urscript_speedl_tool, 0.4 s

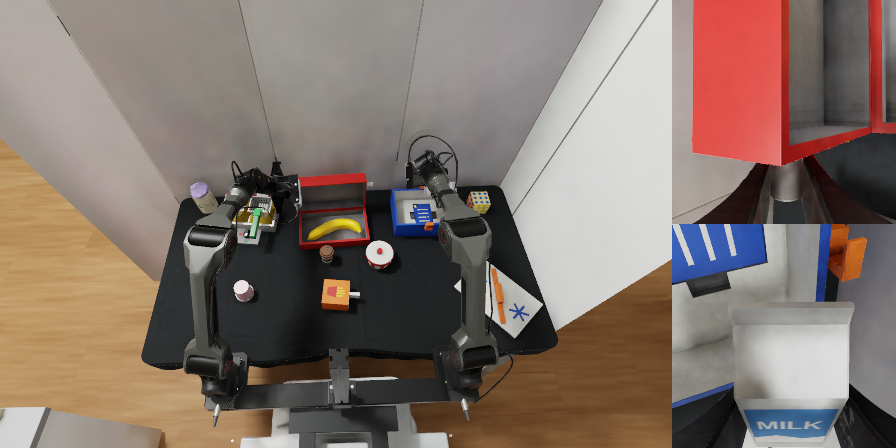R 324 910 736, 44 84 30, 2 -35 94, 42. L -176 918 745, 34 80 50, 7 50 -86, 16. Camera 1042, -2 83 55, 100 3 0

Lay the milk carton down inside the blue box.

speedl(in_tool([0.017, -0.004, 0.027, 0.08, -0.05, 0.11]), a=5) # right
rq_move(255) # right
speedl(in_tool([0.000, 0.000, 0.000, 0.00, 0.00, 0.00]), a=5) # left
rq_move(255) # left
